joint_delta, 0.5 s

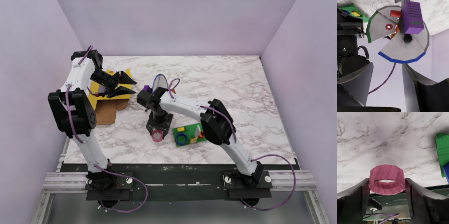R joints 56 137 119 -72 -4 72, 213 94 44, -9 2 -100, -28 -96 1, 58. L joints 6 114 102 -81 41 -83, 377 207 195, 2 -66 -75, 100 1 1, 48. Camera -107 49 848, 48 -1 -88, -1 -100 0

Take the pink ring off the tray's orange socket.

R495513472550507485459 L500500500500500500501
